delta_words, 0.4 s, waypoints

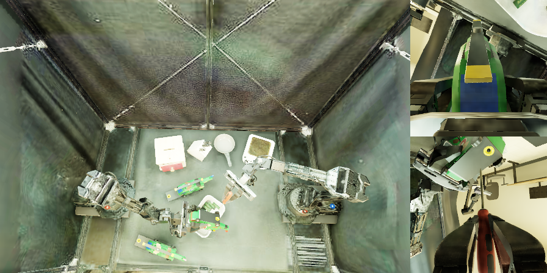R 86 965 173, -62 47 -63, 69 -6 -73, 13. L 3 1072 112, 99 10 -5, 0 44 90, 52. Camera 1244, 0 90 43, 100 0 0

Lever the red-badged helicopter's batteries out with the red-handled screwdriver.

R left 1 down 12 near 13 tipnear 4 cw 1 close 13 L right 0 close 41
